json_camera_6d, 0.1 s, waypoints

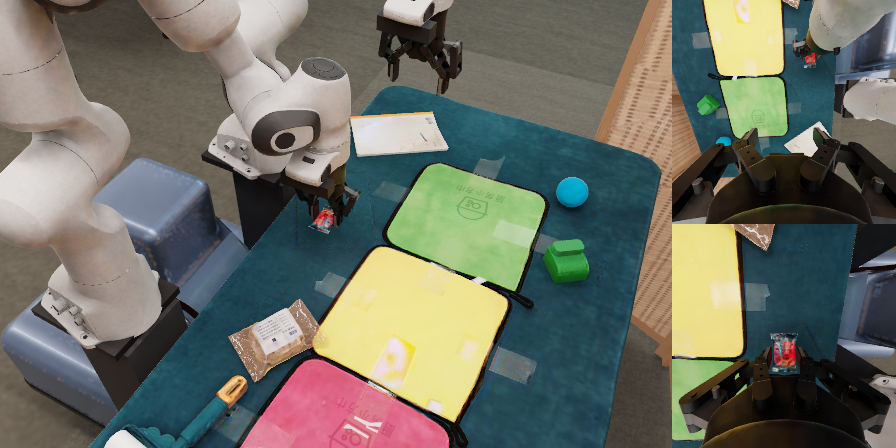R -20 -19 1157, 0 67 74, -90 -33 30, 39. L 145 -251 1063, 2 68 74, -86 -37 36, 85. Camera 904, 0 -69 -72
{"right": {"position": [-0.020, -0.019, 1.157], "rotation": [-0.445, 0.661, -0.605, -0.896, -0.328, 0.300], "gripper": 0.039}, "left": {"position": [0.145, -0.251, 1.063], "rotation": [-0.517, 0.637, -0.572, -0.856, -0.369, 0.362], "gripper": 0.085}}

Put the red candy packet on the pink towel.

{"right": {"position": [-0.028, -0.023, 1.135], "rotation": [-0.435, 0.648, -0.625, -0.901, -0.311, 0.303], "gripper": 0.000}, "left": {"position": [0.145, -0.251, 1.063], "rotation": [-0.517, 0.637, -0.572, -0.856, -0.370, 0.362], "gripper": 0.085}}
